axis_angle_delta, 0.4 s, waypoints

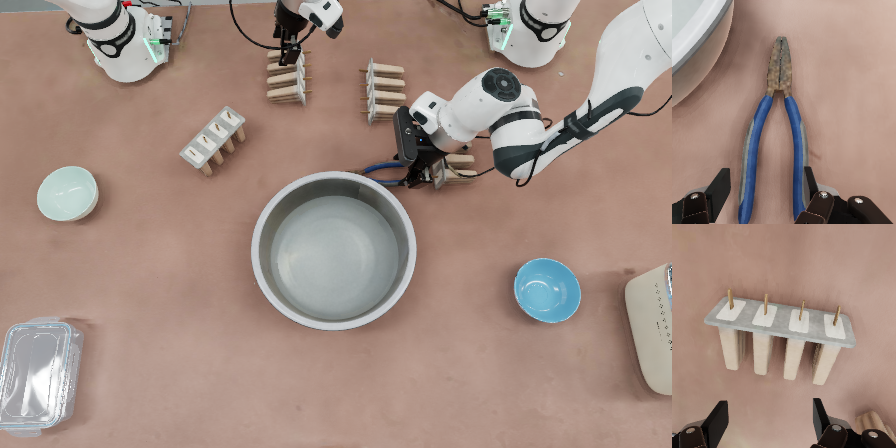R 77 -112 131, -4 -35 -93, 98 17 -11, 73. L 357 164 36, 1 -42 -91, -100 -8 2, 64. Camera 830 29 1042, -32 -2 -95, 2 100 -3

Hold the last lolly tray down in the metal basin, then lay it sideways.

right position: 4.7 3.4 1.9; rotation: -0.26 0.72 0.64 33.4; gripper: 7.3
left position: 7.5 7.7 4.6; rotation: 0.35 -0.27 0.90 24.7; gripper: 3.5
